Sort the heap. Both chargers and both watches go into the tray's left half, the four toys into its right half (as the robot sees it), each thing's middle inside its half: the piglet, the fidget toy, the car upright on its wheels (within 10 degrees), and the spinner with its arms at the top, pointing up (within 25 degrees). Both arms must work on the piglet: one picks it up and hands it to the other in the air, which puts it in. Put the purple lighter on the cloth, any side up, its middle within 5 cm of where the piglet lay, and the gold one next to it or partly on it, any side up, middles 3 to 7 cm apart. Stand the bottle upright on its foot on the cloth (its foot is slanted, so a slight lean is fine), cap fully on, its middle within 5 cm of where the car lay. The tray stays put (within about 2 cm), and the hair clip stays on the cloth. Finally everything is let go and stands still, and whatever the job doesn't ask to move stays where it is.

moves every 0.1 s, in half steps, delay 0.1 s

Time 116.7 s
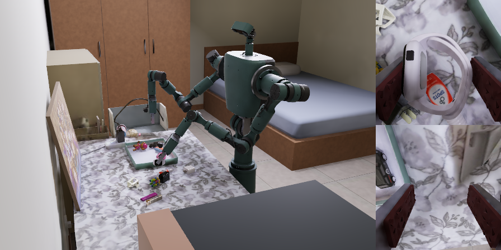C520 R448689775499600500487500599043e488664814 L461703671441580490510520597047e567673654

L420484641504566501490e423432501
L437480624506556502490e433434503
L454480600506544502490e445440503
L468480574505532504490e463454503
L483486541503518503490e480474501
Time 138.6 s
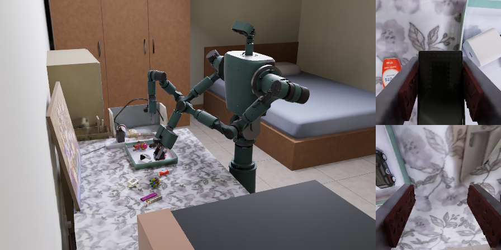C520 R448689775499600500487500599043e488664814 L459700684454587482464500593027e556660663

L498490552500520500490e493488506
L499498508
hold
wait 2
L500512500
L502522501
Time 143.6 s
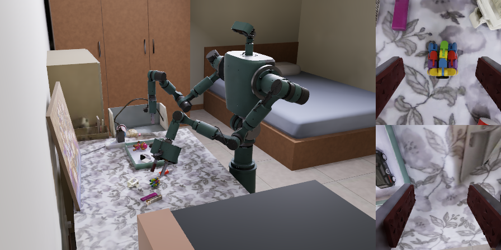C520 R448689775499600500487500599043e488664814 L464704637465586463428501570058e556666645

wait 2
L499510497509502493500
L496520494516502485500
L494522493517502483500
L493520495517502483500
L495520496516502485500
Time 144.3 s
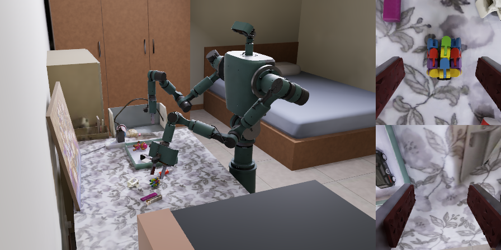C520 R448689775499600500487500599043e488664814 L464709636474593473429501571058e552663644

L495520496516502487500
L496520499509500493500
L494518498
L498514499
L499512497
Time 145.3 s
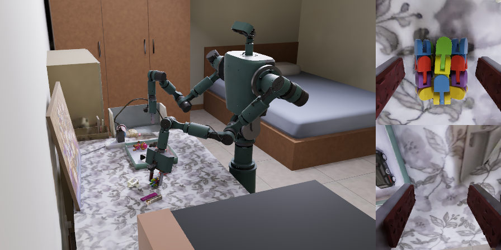C520 R448689775499600500487500599043e488664814 L462716635481596481430500572058e548658641

L500502500500500500464
L500500500500500500477
L500500500500500500486
L500500500500500500486
L500500500500500500486
L500488500
L500476500
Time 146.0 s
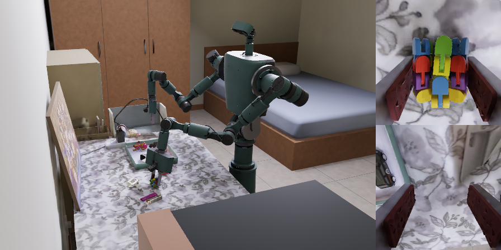C520 R448689775499600500487500599043e488664814 L462717635481596481430500571036e548658641

L500472500497516497490
L500472500494532493490
L500484500495520496490
L500496500
hold
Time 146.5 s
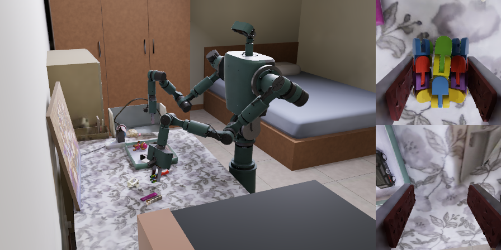C520 R448689775499600500487500599043e488664814 L462712636481597481441504580036e548658640

hold
L495498502501506503490e501504496
L483496511505518508490e509514488
L471490526508532518490e517524478
L466482545510546525490e526536469
L469472565510558531490e535542464
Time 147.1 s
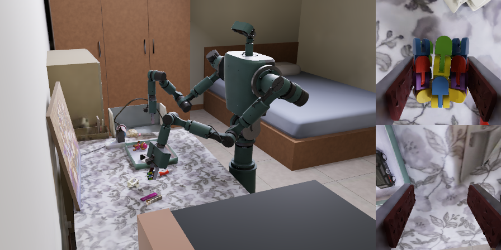C520 R448689775499600500487500599043e488664814 L457709640469595490456496590036e550661637

L481462587510568538490e543546458
L501452611509574540490e548546456
L526448625508576541490e552544457
L548442631510574542490e553540460
L567444625512564536490e549534465
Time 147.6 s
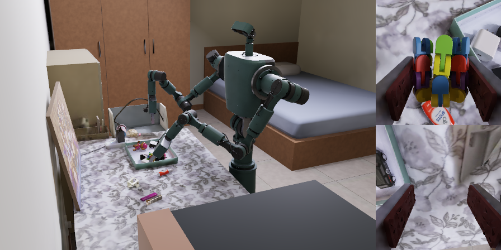C520 R448689775499600500487500599043e488664814 L457696668443577528525484596036e561672627

L572444610512554532490e543526471
L566458582508540524490e534518478
L544476548506524513490e519510488
L517492517502510505490e508504496
L503498503
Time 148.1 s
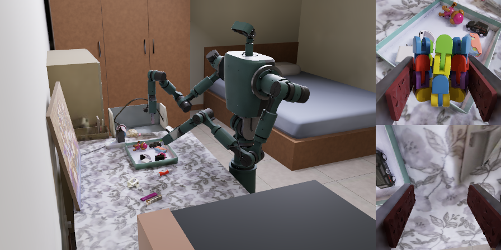C520 R448689775499600500487500599043e488664814 L472685690443561555562488577036e570677621

hold
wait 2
R500504483495496496500e498498493
R503508433481484489500e495494475
R509506371465470480500e491488450
R524496321450460475500e488482427
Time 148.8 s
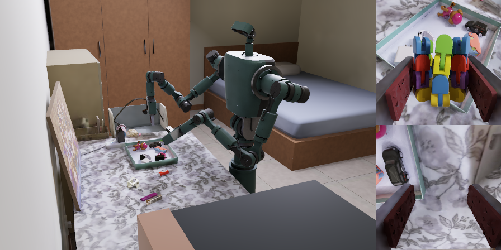C520 R448690766505599491479510597043e488663810 L472685690443561556562488577036e570677621

R540478289438456471500e491476416
R552458278432458471500e494470412
R560440287431464472500e497468416
R559434317439474475500e502470426
R550440361454482481500e504474442
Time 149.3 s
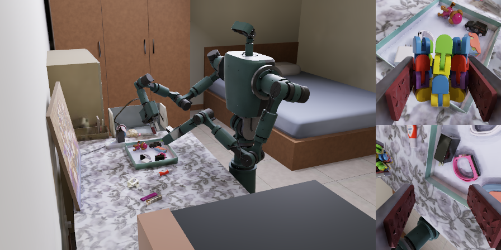C520 R460681712539575446458566562043e486657791 L472685690443561556562488577036e570677621

R531460417473490488500e502482465
R512484468489496494500e500494487
R502496494
hold
hold
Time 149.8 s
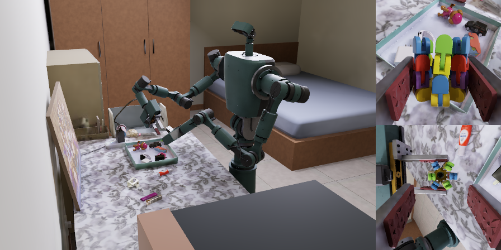C520 R466674697549561438460579546043e486653783 L472685690443561556562488577036e570677621

hold
R505508493500500500519
R509516486500500500519
R512520485500500500507
R514520484
R508512490
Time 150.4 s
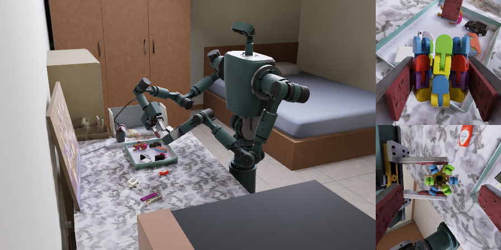C520 R467677695549561437460579546062e488654782 L472685690443561556562488577036e570677621

R509510488
R512516485 Le503504514
R513518483 Le503504516
R513518481
R509510488e500502506
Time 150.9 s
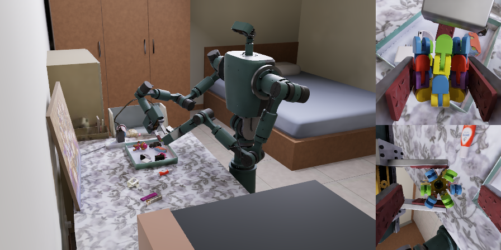C520 R470681691549561437460579546062e490656781 L472685690443561556563488577036e571678622

R510510491e499502508
R508514490
R508510490
R507506492
R505506493
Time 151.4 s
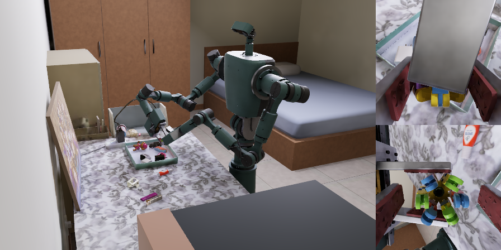C520 R472683688549561437460579546062e490656780 L472685690443561555562488577036e571678622

R503504497500500500460
R500502500500500500460
R500500500500500500474
R500500500500500500485
R500500500500500500485
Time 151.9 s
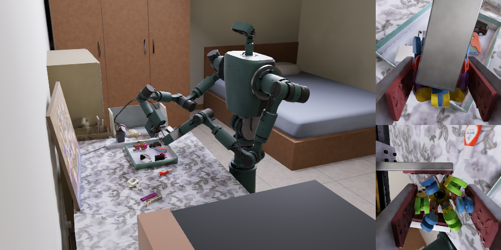C520 R473684687549560437460580546037e491656780 L472685690444561555562488577036e571678622

R500500500500500500485
L500500500500500500520
L500500500500500500520
L500500500500500500511
hold
hold
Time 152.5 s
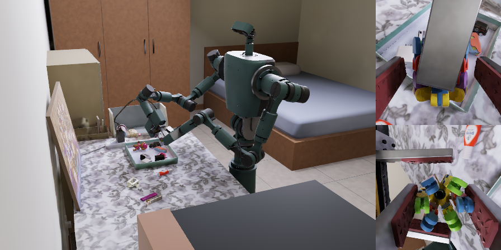C520 R473684687549561437460580546037e491656780 L472685690443561555562488577055e571678622

hold
R499498502 L501492498
R496496505 L504486495
R494496504 L504486495
R495498502 L501492496e499500508
R497496503 L501492496e500502511
R496496505e491498514 L503490499
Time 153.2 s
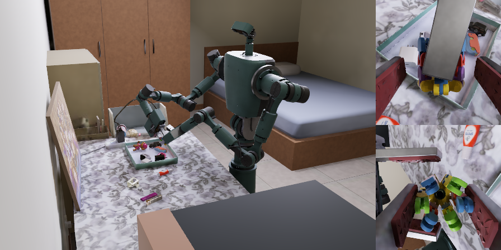C520 R472684688549561437460579546037e490656780 L472683688443561555562488577055e570678622

R496496505e491498514 L503490499
R496498505 L503490497
R497498503 L503492497
R493494506 L506492496
R488490508 L509490493
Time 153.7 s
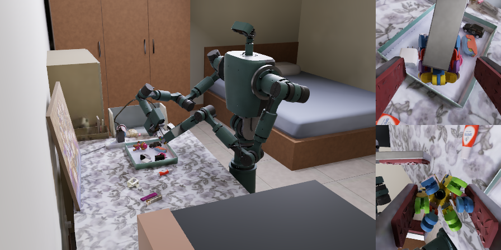C520 R471683689549561437460579546037e489655782 L474680688443561556563488577055e570678623

R488488510 L509488493
R488490510 L509490493
R492494505 L504494495
R497498501
hold
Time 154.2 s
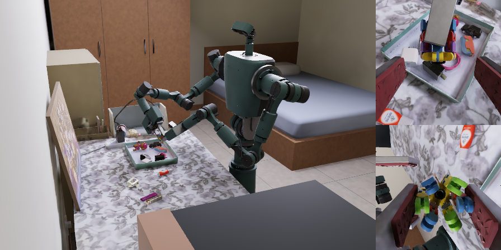C520 R469681691549561437460579546037e487654783 L475678687443561556563488577055e571678622

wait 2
R496506505503502503490e501502503
R483528517510502512490e502506507
R464554534521504525490e501506509
R448570549530504535490e501508513
R434574563533506542490e503510516
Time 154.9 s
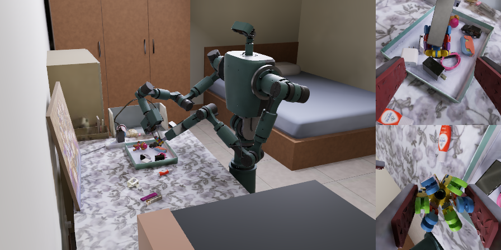C520 R463688696539573443451568555037e487655784 L475678687443561556563488577055e570678622

R422568571536506547490e504512518
R416558576538506548490e503510516
R417542574536506547490e503510516
R424524568532504546490e505510517
R437512555526502539490e503510514
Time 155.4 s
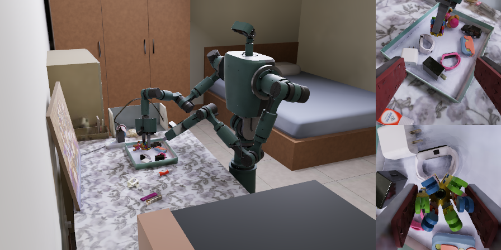C520 R443703714499596470435522573037e488657788 L475678687443561556563488577055e570678622

R452504542519502530490e504508512
R472500524510502519490e502506507
R490498509504500508490e501502503
hold
hold
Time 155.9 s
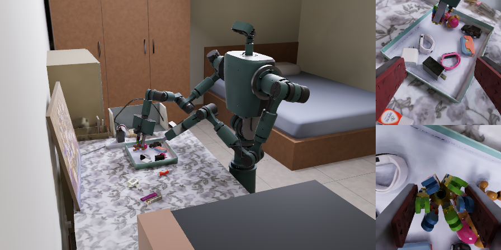C520 R434703721480596482434501575037e489659790 L475678687443561556563488577055e570678622

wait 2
R500512500
R500524500
R500530500
R500530500e489494517
R500516500e482488519
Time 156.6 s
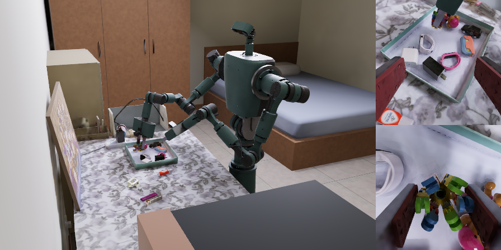C520 R434708721480596482434501575037e490660791 L475678687443561556563488577055e570678622

R497516503
R498522499
R500516500
R500510500e490492511
R500512500e486488514
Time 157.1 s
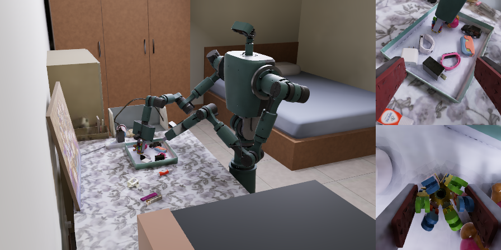C520 R434713722480596482434500575036e488660794 L475678687443561556563488577055e570678622

R499508504500500500522
R499502502500500500522
R500500500500500500512
hold
hold
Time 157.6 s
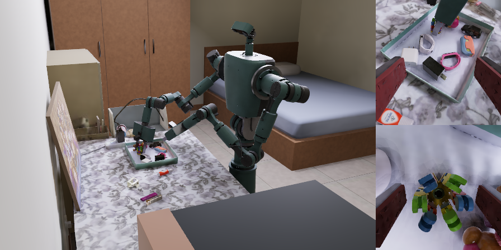C520 R434714722480596482434500575058e487658796 L475678687443561556563488577055e570678622

hold
R501488503
R503476503
R502472501
R502472501
R501472503e482482508
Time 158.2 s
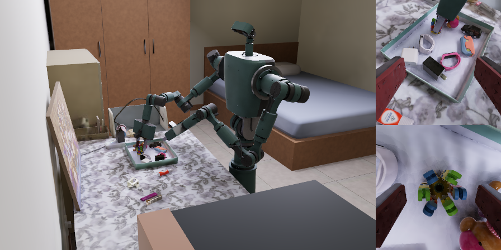C520 R435710722480596482433500575057e486657796 L475678687443561556563488577055e570678622

R501472503e482480508
R501472503
R503470503
R501482503
R500496500
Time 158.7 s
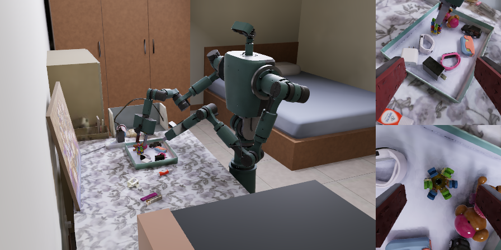C520 R435702723480596482433500575057e483655797 L475678687443561556563488577055e570678622

hold
hold
R504498508501502498500e501502503
R512492530500506496500e508516520
R524482562500508496500e517532540
R528476596500514496500e525544558
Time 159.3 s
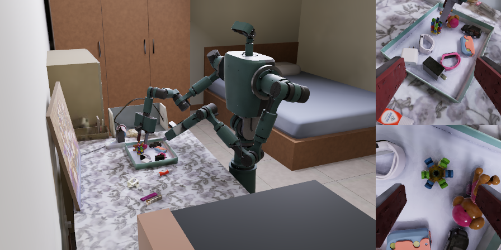C520 R437701727481597482435502576057e484657801 L475678687443561556563488577055e570678622

R529468624499520497500e533548572
R527464645500524500500e540548577
R527464653501526503500e542542575
R526466644501526503500e541534568
R524472620503524503500e534524553
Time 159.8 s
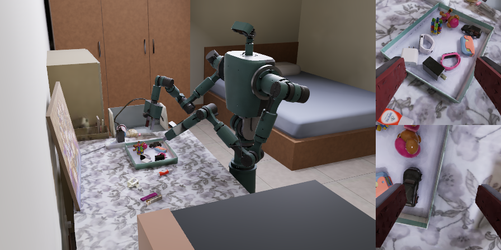C520 R444692762479597486452502588057e492667817 L475678687443561556563488577055e570678622

R517484575501516503500e522514532
R507496528e510506512
R500500506
hold
hold
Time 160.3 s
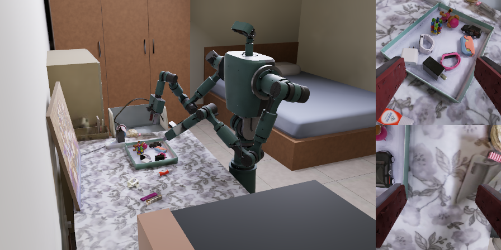C520 R447689775476596489460501592057e497670824 L475678687443561556563488577055e570678623

hold
L499506497499496497500e499500504
L492520493499488491500e497500514
L484538486497478484500e495500524
L478552479496470477500e491498535
L476562472493460474500e488496545
L478566468491452471500e488494551
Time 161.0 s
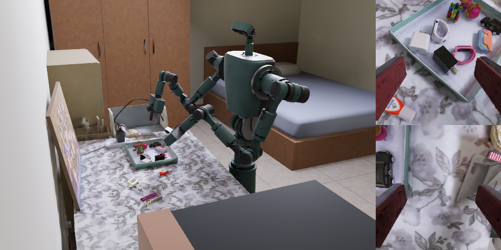C520 R447689775476596489460501592057e497670824 L471687682443570542544483588055e569677628

L485566465491446471500e487492557
L492560463488442474500e489490560
L499550463487442478500e489488560
L503538463487442482500e489486560
L508526467486444486500e490484556
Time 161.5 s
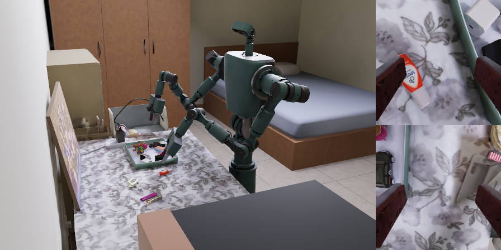C520 R447689775476596489460501592057e497670824 L468703672449586505489487599056e566675642

L512514473486448493500e491482552
L513504477486454497500e494484545
L513498483487464500500e495486537
L509494488491474501500e496488528
L505496493496484500500e498492516
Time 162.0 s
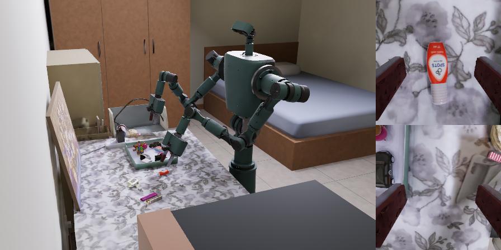C520 R447689775476596489460501592057e497670824 L471705665457587475449499586056e564671653

L503498499498494499500e498496506
hold
hold
hold
hold
L498512499500500500491
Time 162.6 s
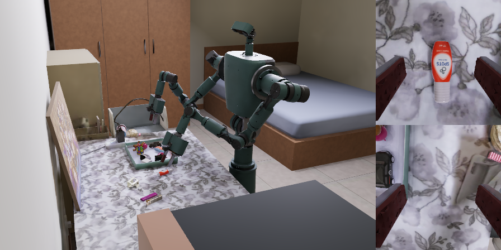C520 R447689775476596489460501592057e497670824 L472705664459587472445501583056e564670655

L496524499500500500491
L494528498
L495528496
L499516497
L498514499
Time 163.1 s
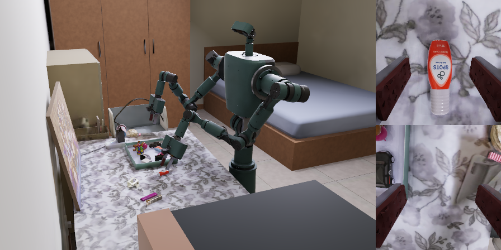C520 R447689775476596489460501592057e497670824 L471710664458586472445501583048e564671654

L494520498
L497518497
L497516497
L496516499
L496516499
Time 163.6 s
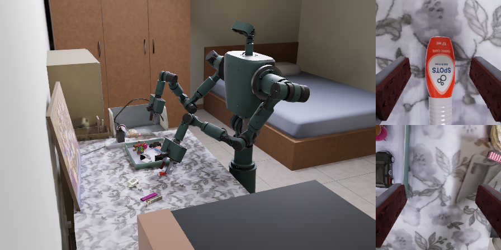C520 R447689775476596489460501592057e497670824 L470714663458586472445501583048e565671654

L498510499
L499510497
L496512499
L498508499
L500502500500500500463
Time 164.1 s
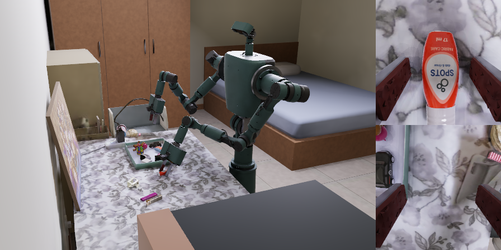C520 R447689775476596489460501592057e497670824 L470718663459587472445501583048e565672653

L500500500500500500463
L500500500500500500477
L500500500500500500485
L500500500500500500485
L500500500500500500485
L500488500
L500476500
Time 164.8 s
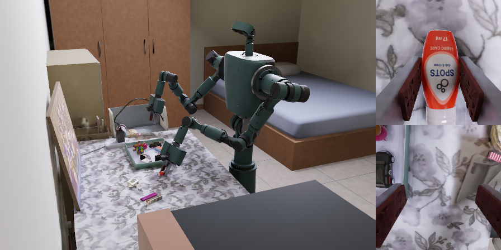C520 R447689775476596489460501592057e497670824 L470718663459587472445501583027e565672653

L500472500
L500472500
L500484500
L499494502
hold
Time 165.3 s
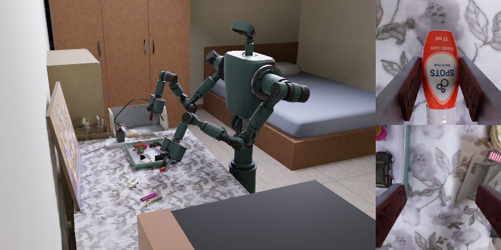C520 R447689775476596489460501592057e497670824 L470713662459587472444501583027e564671654

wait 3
L506502500505496498490e500500500
L521502508523482489490e494494504
L539496521544468480490e489486513
L551484540557460472490e485480518
L559470558566460467490e482476521
